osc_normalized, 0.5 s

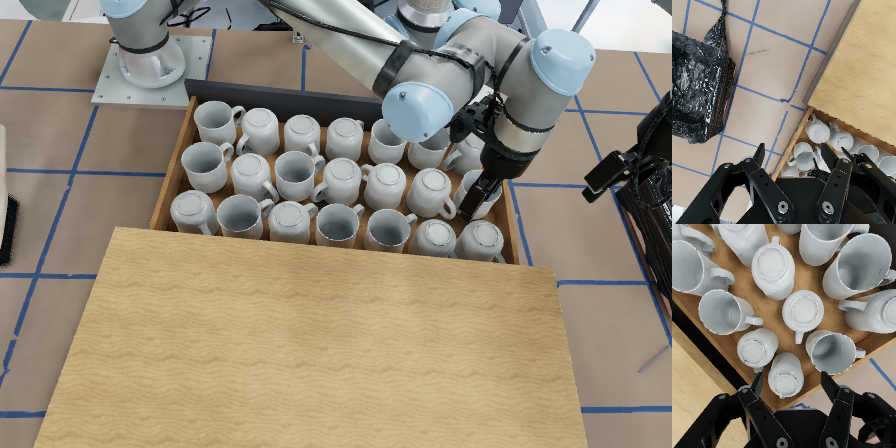R 461 323 143, 7 -1 -100, -73 68 -6, 87. L 514 473 275, 0 0 -100, 35 -94 0, 88. Camera 878 14 795, -49 7 -87, 2 100 7

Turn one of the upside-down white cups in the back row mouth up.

[0.065, 0.044, -0.011, 0.008, 0.022, -0.085, -0.99, 0.000, 0.000, 0.000, 0.000, 0.000, 0.000, -1.00]
